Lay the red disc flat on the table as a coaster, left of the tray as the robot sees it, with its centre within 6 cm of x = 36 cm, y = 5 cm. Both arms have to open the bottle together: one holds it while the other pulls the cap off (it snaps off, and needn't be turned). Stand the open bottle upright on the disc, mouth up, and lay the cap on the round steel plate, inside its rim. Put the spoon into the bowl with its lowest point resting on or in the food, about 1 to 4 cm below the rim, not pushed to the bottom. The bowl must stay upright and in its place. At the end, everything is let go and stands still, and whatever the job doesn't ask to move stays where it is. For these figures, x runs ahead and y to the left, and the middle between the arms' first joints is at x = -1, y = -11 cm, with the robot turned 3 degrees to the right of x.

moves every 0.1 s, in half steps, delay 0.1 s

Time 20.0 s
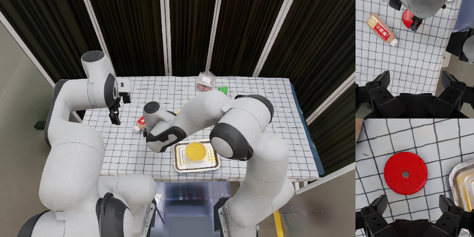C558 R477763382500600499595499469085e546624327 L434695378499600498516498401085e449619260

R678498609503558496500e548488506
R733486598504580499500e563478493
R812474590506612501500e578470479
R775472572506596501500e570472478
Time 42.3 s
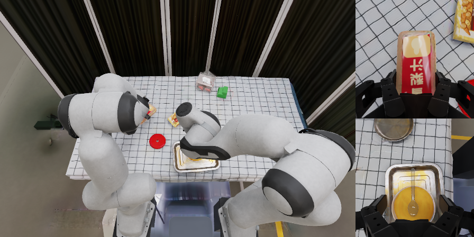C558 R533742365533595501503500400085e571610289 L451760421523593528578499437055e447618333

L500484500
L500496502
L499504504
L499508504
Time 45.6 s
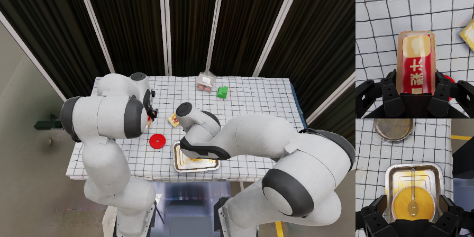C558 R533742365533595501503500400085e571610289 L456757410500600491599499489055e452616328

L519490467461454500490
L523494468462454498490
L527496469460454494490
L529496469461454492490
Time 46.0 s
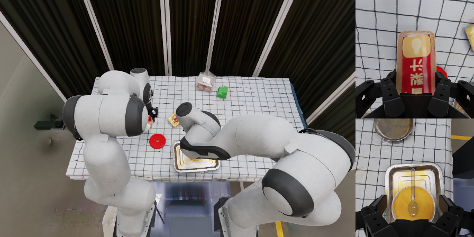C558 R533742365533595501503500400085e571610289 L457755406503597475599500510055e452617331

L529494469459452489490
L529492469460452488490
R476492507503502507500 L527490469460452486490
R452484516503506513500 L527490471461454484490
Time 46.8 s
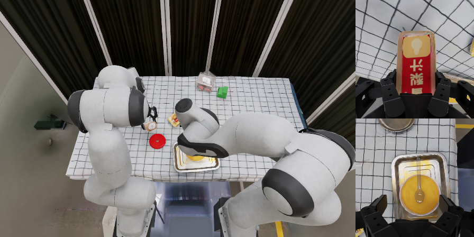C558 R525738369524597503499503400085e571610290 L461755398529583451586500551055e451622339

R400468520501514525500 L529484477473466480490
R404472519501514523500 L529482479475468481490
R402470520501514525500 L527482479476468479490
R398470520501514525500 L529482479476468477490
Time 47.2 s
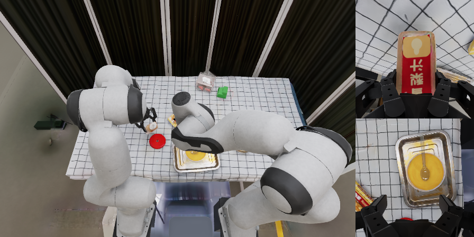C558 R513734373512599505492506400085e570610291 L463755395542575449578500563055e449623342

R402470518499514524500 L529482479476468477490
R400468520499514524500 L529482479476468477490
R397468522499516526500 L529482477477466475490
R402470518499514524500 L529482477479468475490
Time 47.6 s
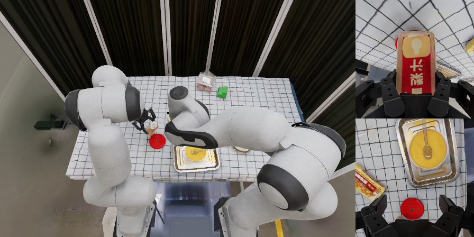C558 R501729377501600506484506401085e568610293 L464754393555567450568500573055e447625344

R400468520499514526500 L530482476481468474490
R398466520499516526500 L530480474481466472490
R402466518499514526500 L530478474481468472490
R407466517499514524500 L528478473483470472490
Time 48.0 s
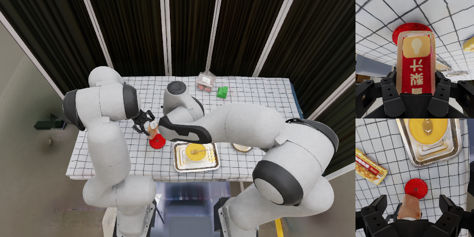C558 R489725381489599508476505403085e566611296 L466754391568557454556500583055e444626345

R416470513499512522500 L528478475487472473490
R424472511498510520500 L527478479489476475490
R435476507496508518500 L526478481490480478490
R444478505497508514500 L524478485494484478490
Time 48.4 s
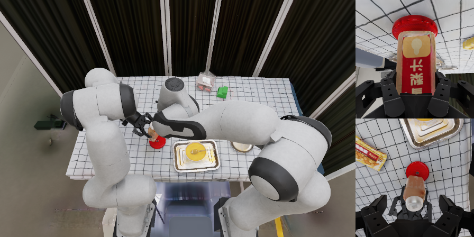C558 R480721385480597510470504405085e564611298 L467754388577549460546501589055e442627346

R455484501498506510500 L523478488496488481490
R460486498498504510500 L521478488498488481490
R460486496496504509500 L521478488497490483490
R460486496496502509500 L521478488497490483490
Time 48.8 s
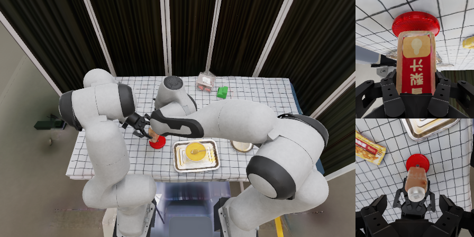C558 R476719386477597511467503406085e563611300 L468754387581546463541502591055e441627346

R460484498498502510500 L521478488495490483490
R460484498498502510500 L521478488496488481490
R462486496498502510500 L519478490497490483490
R469488493496502507500 L518478492499492484490
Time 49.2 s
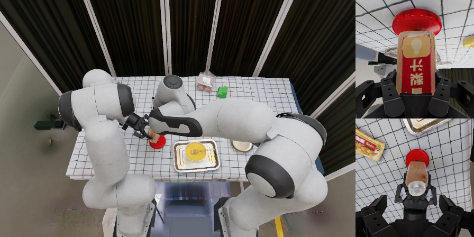C558 R474718387474596512466502406085e562611300 L468754387583543465538502592055e440627346

R473492492497502505500 L518478493499494485490
R475492491 L518478493499494485490
R477492491 L518478493499494487490
R477492491 L514482493500496490490
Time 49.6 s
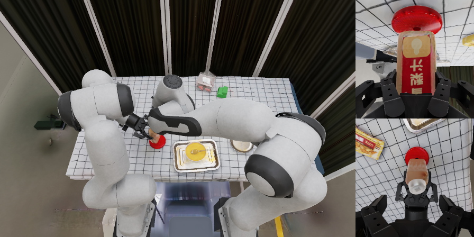C558 R472718388473596512465502406085e562612300 L469753386585540466536502593055e440627347

R479494492 L509488494501498494490
R487496493 L505492497
R495498497 L502494498
L500494500
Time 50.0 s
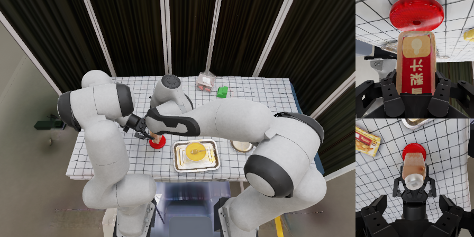C558 R470717386471595511465500406085e562612301 L470752386587537467535500594055e440627346

L500494500
L500494500
L500496500
hold
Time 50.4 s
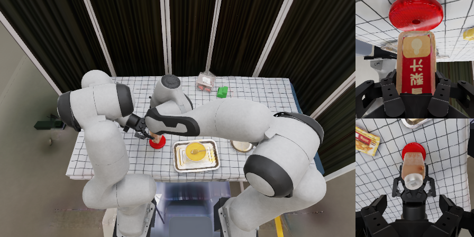C558 R469717386471595511465500406085e561612301 L471751386587537467535500594055e440627346

hold
hold
hold
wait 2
R502524498500500500475
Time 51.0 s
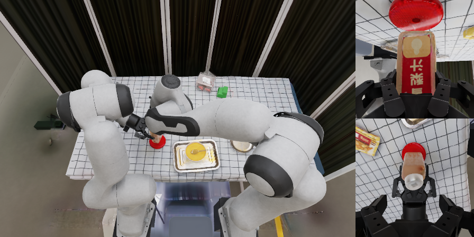C558 R469717386471595511465500406085e561612301 L471751385587537467535500594055e440627346

R501550496500500500475
R501560496500500500478
R500562498502498500488
R498552498
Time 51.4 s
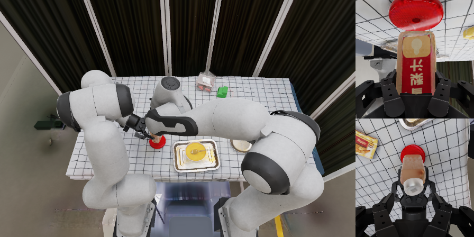C558 R470722386472596510464499407061e560612303 L471751385587537467535500594055e440627346

R496542497
R496526497505498503500
R497514495505496503500
R497506495505496503500
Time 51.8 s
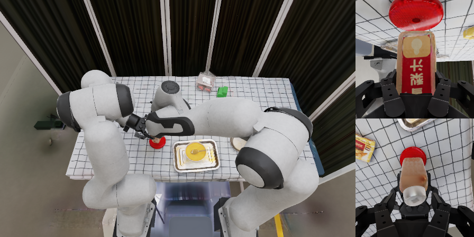C558 R470727387473596509464498407060e558613306 L471751385587537467535500594055e440627346

R497502493505496503500
R497502493505496503460
R497502493505496503460
R497502493504498503460
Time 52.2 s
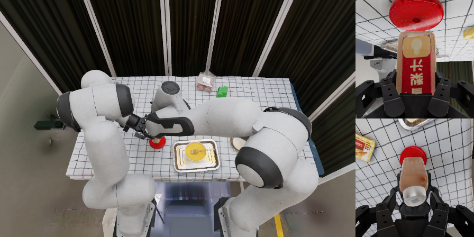C558 R470728387472596510464499407052e557613306 L471751386587537468535500594055e440627346

R499502494502498500460
R501500496502500500461
R502498498500500500466
R502498498500500500466
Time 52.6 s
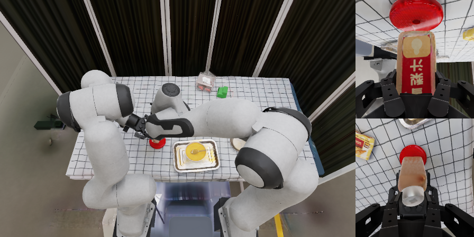C558 R469728386471595511465500406034e557613306 L470751386587538468535500594055e440627346

R502498498500500500466
R502498498
R502498498
R502498498
R502498498
R502488498
R502480498
R502470498
R502462498
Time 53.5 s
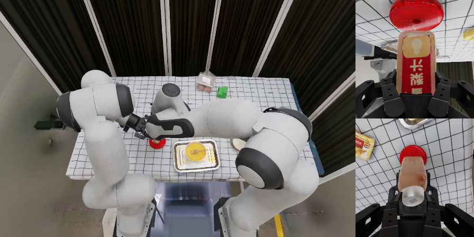C558 R469728386471595511465500406034e558613305 L471751385587538467535500594055e440627346

R500454500
R500448500 L497504504
R500442502 L495508503
R498438502 L493512503
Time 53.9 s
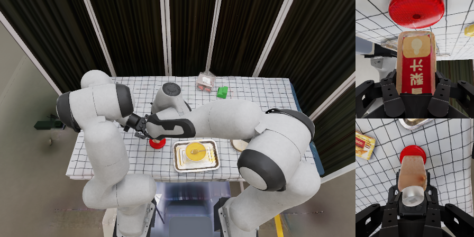C558 R470726386471595511465500406034e559613304 L471750385587536467536500593055e440626345

R498432502 L493516503
R495426503 L491518504
R495418503 L491522504
R493414505 L489526504501498506490
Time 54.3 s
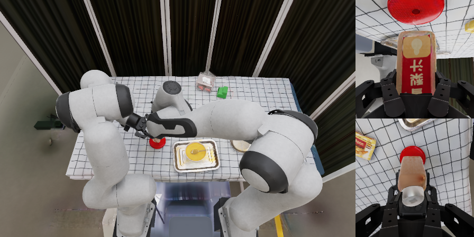C558 R470724385471595510465499406034e560612303 L472748385587535466536499593055e440626345

R493412505 L489530504501496506490
R491418504 L487534503498496508490
R497440504 L494518499
R500466502 L498506500
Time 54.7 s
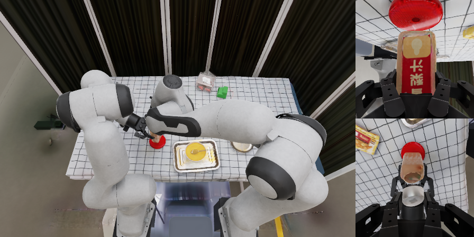C558 R470714385469595511466500406034e563611299 L470751385587538467535500594055e440626345

R499480506497502495490 L502496502
R498482508497504495490 L501492504
R498480508497504495490 L501490504
R498482510497504495490 L501492504
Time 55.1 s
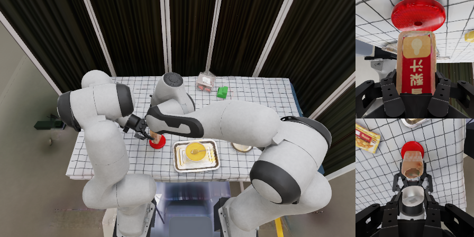C558 R470711385469594511466500406034e564611297 L470752385587538467535501594055e440627346

R498484510497502495490 L502492502
R500488510497502495490 L502492502
R500492510497504495490 L502492500
R500494510497504495490 L502492500
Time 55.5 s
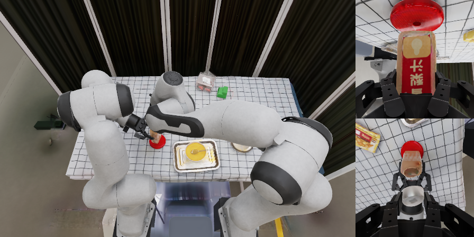C558 R469710385469594511466500406034e564611297 L470752386586538467535501594055e439627346

R500494510499504496490 L502492498
R500494512 L502492498
R500498510 L502494500
R500502508 L502496500
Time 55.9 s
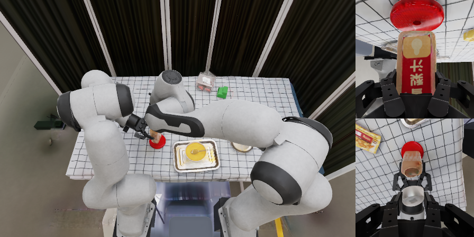C558 R469709385470595511465500406034e564611297 L470752386587538467535501594055e439627346

R499504506
R499506504
R497506504
R498504502
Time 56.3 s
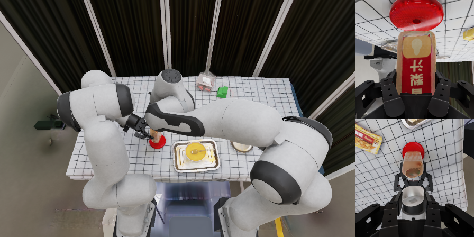C558 R470709386471595511465500407034e564611297 L470751386587537467535501594055e439627346

R498502502
hold
hold
hold
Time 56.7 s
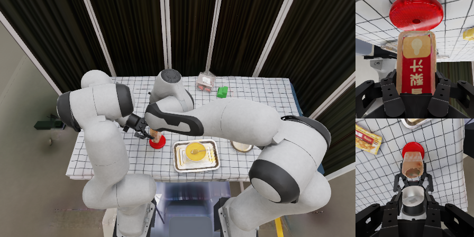C558 R470709386471595511465500406034e564611298 L470751386587537467535501594055e439627346

R529502500500494500490 L500508498499500494490
R560506498500488500490 L502516498496500489490
R586510498500482500490 L500522498495500485490
R606512489500480500490 L500530500495502485490
R612508481500480502490 L500536502497502483490
R612510472499480504490 L499536506499504485490
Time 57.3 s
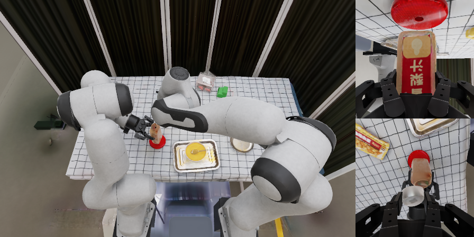C558 R480711389472596509471501404034e566611297 L471751385589532468534502594055e438629348

R609512468499478504490 L501534506500504488490
R607516467499478504490 L500532508502504492490
R605520469499480504490 L500528508502504492490
R603526468499480506490 L501524506503504495490
